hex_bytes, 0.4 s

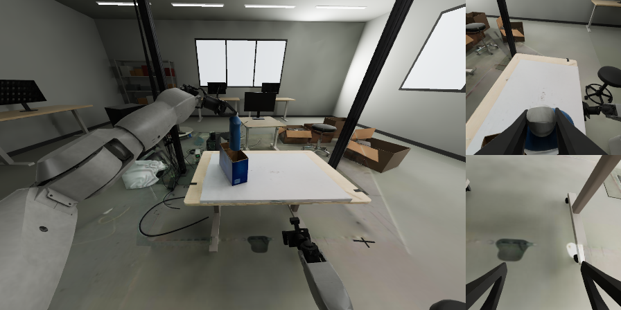R 341 743 443, 8 60 80, 99 -15 2, 89. L 5 124 661, 91 38 17, 19 -2 -98, 32. Base. Camera 517, 0 48 88, 100 0 0

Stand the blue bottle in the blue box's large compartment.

80080080080080080002C8347E18297D880781ACC8800800800
